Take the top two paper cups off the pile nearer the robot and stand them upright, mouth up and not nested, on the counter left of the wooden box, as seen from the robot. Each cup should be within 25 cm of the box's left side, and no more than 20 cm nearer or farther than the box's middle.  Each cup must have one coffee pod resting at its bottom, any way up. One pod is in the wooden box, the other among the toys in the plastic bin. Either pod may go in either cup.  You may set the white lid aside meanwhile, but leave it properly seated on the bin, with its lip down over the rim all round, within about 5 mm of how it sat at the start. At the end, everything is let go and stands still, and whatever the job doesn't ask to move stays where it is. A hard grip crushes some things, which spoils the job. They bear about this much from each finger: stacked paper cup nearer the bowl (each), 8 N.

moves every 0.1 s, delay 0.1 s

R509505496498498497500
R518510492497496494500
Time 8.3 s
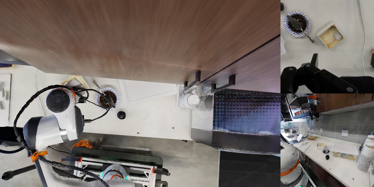C584 R426768271482598509402482499088e466719149

R541523482493491487500
R560533474489487481500
R575540468487484477500
R580543465486483475500
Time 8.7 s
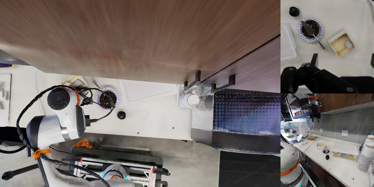C584 R439776266498600499401498490088e466719149

R583543465485481473500
R584542465484480472500
R586541468483479470500
R587540472482478469500
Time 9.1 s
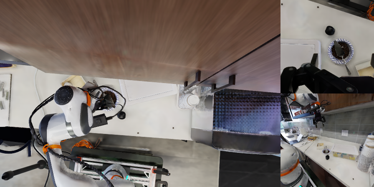C584 R464789258529595486408524470088e466719149

R587538477481476466500
R587537483479475465500
R585536492479474464500
R583535498479473463500
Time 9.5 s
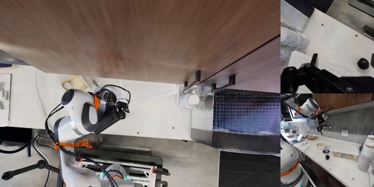C584 R491800252565574480431545444088e465718152

R581533504478472463500
R578531508477472463500
R575529512477473463500
R572528515478474464500
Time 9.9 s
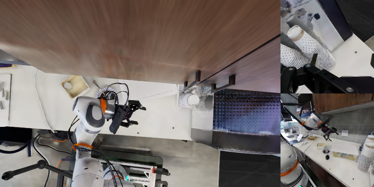C584 R513808254590542488465551421088e464718160

R569527519479474464500
R566527522479474464500
R565526524480475463500
R565526525480475463500
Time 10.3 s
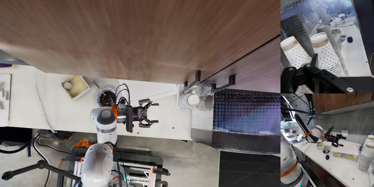C584 R537815260599498513513532406088e469720181

R559525524482477466500
R553525522484480470500
R538520517489485478500
R526514515493489484500
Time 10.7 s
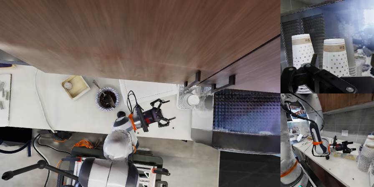C584 R554822266589472537540505409088e478727200

R514506512498493490500
R506500510500496494500
R503496506501498497500
R502495504502498498500
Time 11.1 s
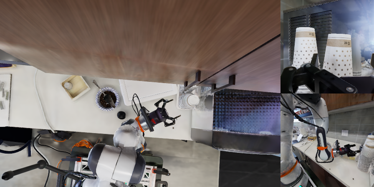C584 R557825268584467542545499411088e483732208

R502494503
R502495502
R502496501
R502498500
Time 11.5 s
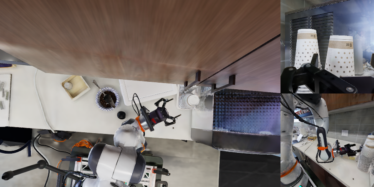C584 R557824269583466543546499411088e483732208

hold
hold
hold
hold
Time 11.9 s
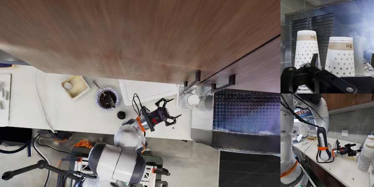C584 R558823269583465543546500411088e484733209

R510501503501500500500
R520501506502500499500
R533501511503501499500
R543503514504501499500
R544504516503501500500
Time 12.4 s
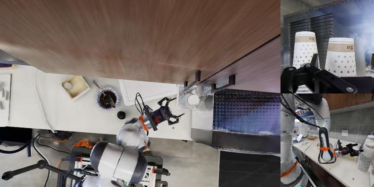C584 R564822271582462542546502411088e486734210

R543506517
R535506516
R529505515
R518505511500500502486
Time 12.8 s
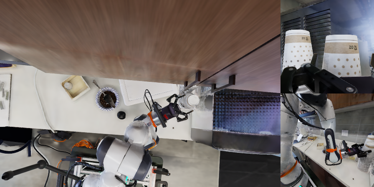C584 R575822275582460541546503411088e490737213

R510506507500500502486
R505508504500500502488
R503509503
R503510502
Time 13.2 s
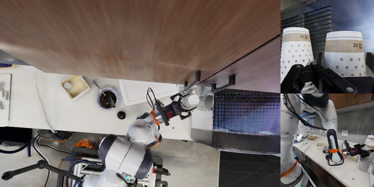C584 R577823277582460541546503411074e491739214

R503511502
R502512501
R502513501
R502511501
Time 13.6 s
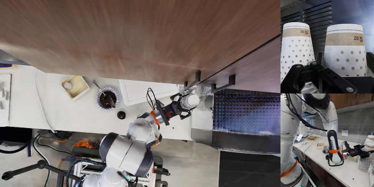C584 R577826277582461542547503412074e492741216

R502508500
R501505500
R501504499
R501504499
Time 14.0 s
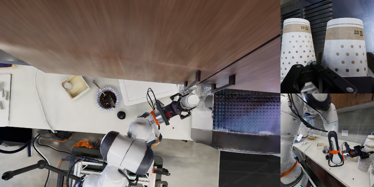C584 R578827278582461542547503412074e492742217

R501504499
R501504499
R501504499
R501503499
R501503499
R501503499
R500503499
R500503499
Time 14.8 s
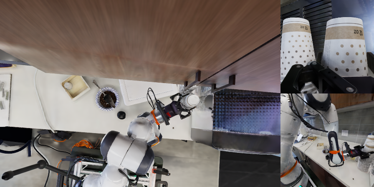C584 R578827277582461542547504412074e492742217

R500503499
R500502500
R500502500
R500502500
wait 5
R500496499
R500490499
R500474499
R499459498
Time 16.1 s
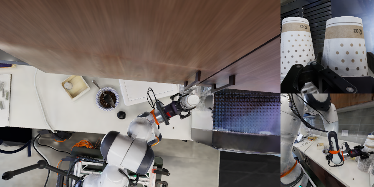C584 R578828277583461541546504411074e492741216

R498438496
R496420494
R493415492
R490417491499498497500
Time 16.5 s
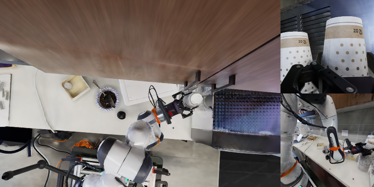C584 R580815278584463539544506411074e489734207

R489433490499498497500
R488448491498498497500
R489465492498498497500
R490476494498498496500
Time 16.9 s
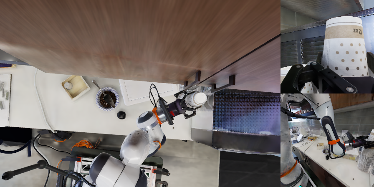C584 R580802277585463539544507411074e485726196

R491482495498498496500
R492485497498498496500
R493484497499498496500
R493483498499498496500
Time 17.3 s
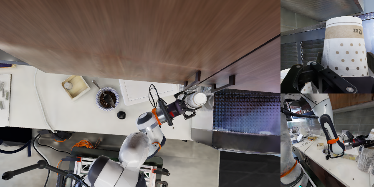C584 R579800277584464540545506411074e484725194

R494484497499499496500
R494488497
R496493497
R497497498
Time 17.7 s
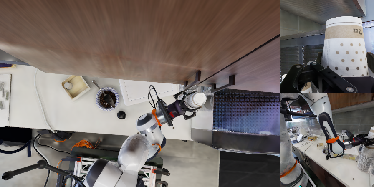C584 R577797276583462541546504411074e483724191

hold
hold
hold
R502501502
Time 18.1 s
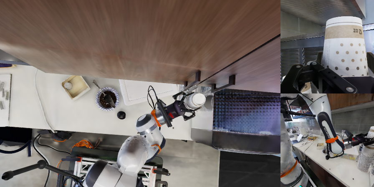C584 R577796275583461541546504411074e482723191

R502501502
R502502502
R502502502
R502502502
R502502502
R502501502
R502501502
R502500502
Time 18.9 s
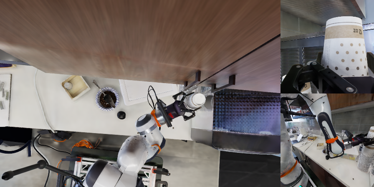C584 R577796276583461541546503411074e483723191

hold
hold
hold
hold
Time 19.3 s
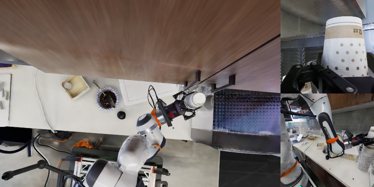C584 R577796276582461541546503411074e482724192

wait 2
R489499500501499501500
R479498501502499502500
R452496504505496505500
R429494503509495508500
R410492502514493512500
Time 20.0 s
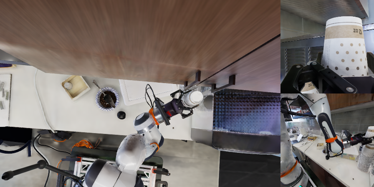C584 R569797280582462543549507413074e480723190

R402490499517491516500
R402491496521488519500
R404491494524487522500
R407495494526487525500
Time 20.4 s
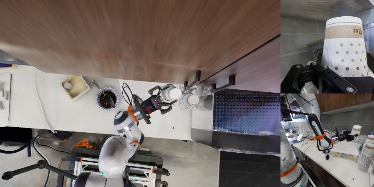C584 R543796284583467545555527421074e472720184

R409498496528486528500
R410501498529486530500
R411503500530486532500
R412506501532487533500
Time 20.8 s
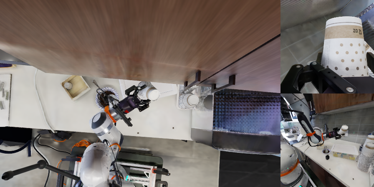C584 R515795285583475550553561442074e466718176

R412507503533488535500
R412510507533490537500
R412512509533491538500
R412514512533493539500
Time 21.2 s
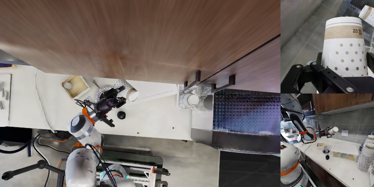C584 R484797287582488556529593478074e461718173

R412518513533494540500
R412523515532496541500
R411527516531497541500
R411529516530499541500
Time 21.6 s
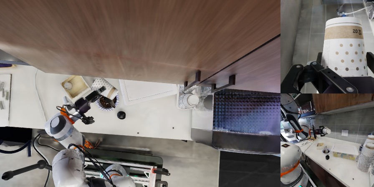C584 R460799289580499560495599509074e458719176

R410531516530501541500
R410533515529503540500
R411534515528505539500
R412537514526507538500
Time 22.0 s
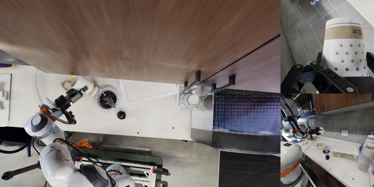C584 R430807294575513565451577540074e450724188

R413540514524508537500
R414544514522510536500
R414546513521510535500
R416551513519511533500
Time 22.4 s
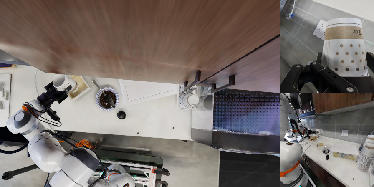C584 R405817299570524567430541558074e440732200

R418555512517511531500
R422560512514511526500
R425564512512510523500
R432570513508509516500
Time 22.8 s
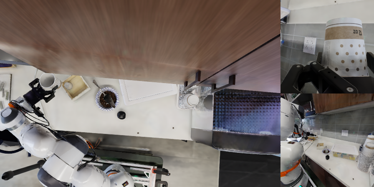C584 R382833302566533567427509568074e427747211

R438575514506507511500
R448580514503505506500
R457583514502504503500
R469575512501503501500
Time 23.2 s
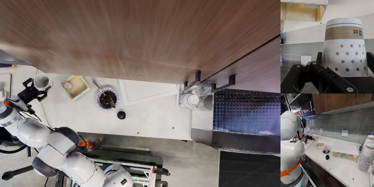C584 R368853304565537566429500570074e416765216

R477565510
R484545508
R487528506
R489516505
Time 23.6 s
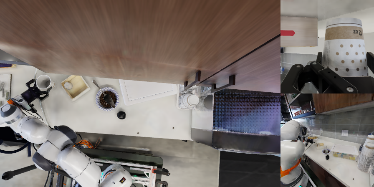C584 R363874307567536565430500572074e408785217

R490511503
R491509502
R492510501
R493508501
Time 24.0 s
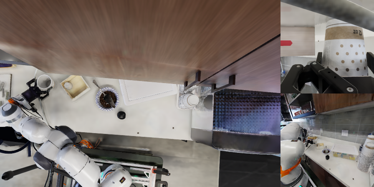C584 R362877307567536565431499573074e407790217

R493505500
R493502500
R494501500
R494501500
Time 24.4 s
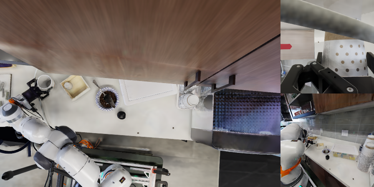C584 R362879308567536565431498573074e406792216

R494501500
R495501500
R496501500
R498501500
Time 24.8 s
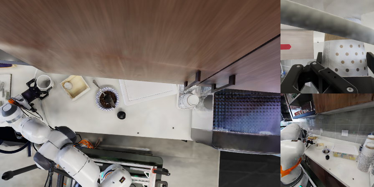C584 R360879307567536565431498572074e406792216

hold
hold
hold
hold
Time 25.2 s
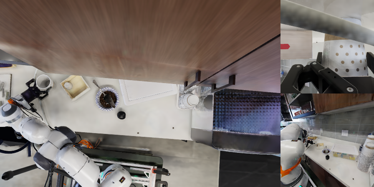C584 R360879308567536565430499572074e406792216

hold
R501500499500501500514
R501500499500501500514
R494495493500501500512
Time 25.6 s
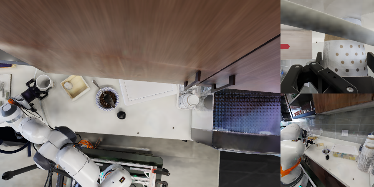C584 R360879308567536565430499572085e405792216

R487490487
R475480475
R467471465
R468458462
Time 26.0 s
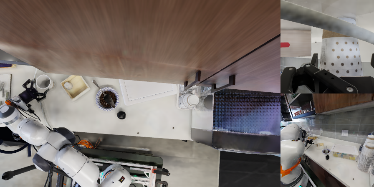C584 R354875304566537566430498571088e403791213

R472449463
R498435475499501498500
R522424487498501497500
R555427493495499492500
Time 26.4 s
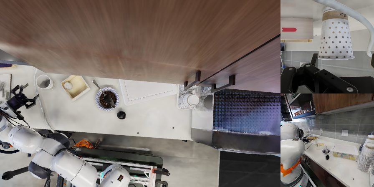C584 R346861295566536566430499571088e402784209

R579434492492497488500
R597446487488495482500
R605457481485493477500
R608467475481491473500
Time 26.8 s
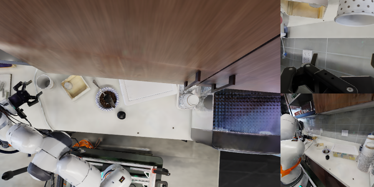C584 R366843298571533563431515570088e412764210

R608473472480489470500
R606474472478489469500
R605473474476490467500
R604473476475491466500
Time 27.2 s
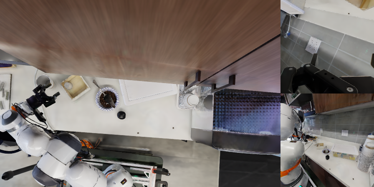C584 R395838293576524561437551558088e425747209

R602474478474491465500
R600476479472492465500
R598477480471492464500
R597478481470493464500
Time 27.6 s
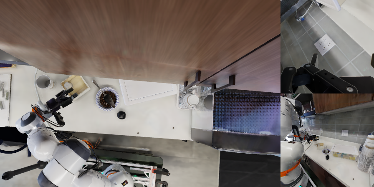C584 R424834289581513557461584536088e435736204

R596479481469494464500
R595480481468496464500
R594481481467498464500
R592483482466499464500
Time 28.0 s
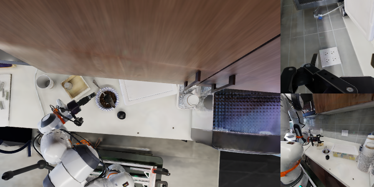C584 R453831285584501554496600505088e444731201

R591484482466501465500
R590485481467502466500
R589485481467504466500
R588485481468505467500
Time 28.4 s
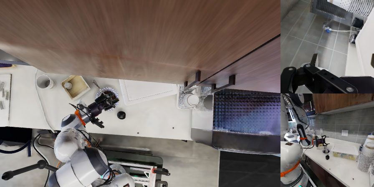C584 R482829282586489551530590468088e451729201

R587485481468507468500
R586486481469508469500
R585488482470508470500
R584491482472509472500
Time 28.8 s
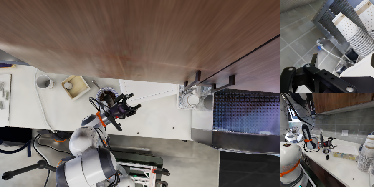C584 R511826277586478546549561437088e458729204

R583495482473509474500
R582498483474509476500
R581500484475509477500
R574501486479508480500
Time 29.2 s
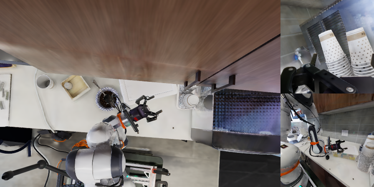C584 R539826271586469541550527418088e465732210

R567502489482507483500
R548503496487504488500
R532503500491501491500
R514502504495499495500
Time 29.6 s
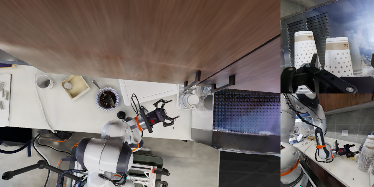C584 R559826266585463538543506410088e471736216

R502501506498497497500
R496500506499496498500
R495499506500496499500
R495498505501496499500
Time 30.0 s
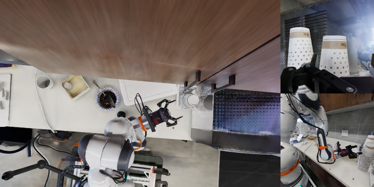C584 R560827267584462538542503410088e472738218

R495498505501496500500
R495499503501496500500
R496500501
R497500498
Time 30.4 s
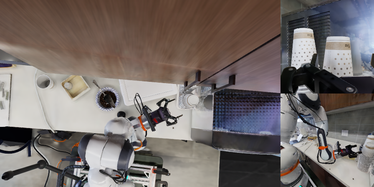C584 R560826269583462541545502411088e472738218

R498501496
R499501496
R499500497
hold
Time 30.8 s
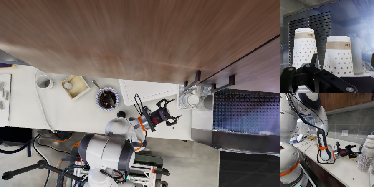C584 R559826268582462542546503411088e473738218

hold
hold
hold
R510498504
R520498509
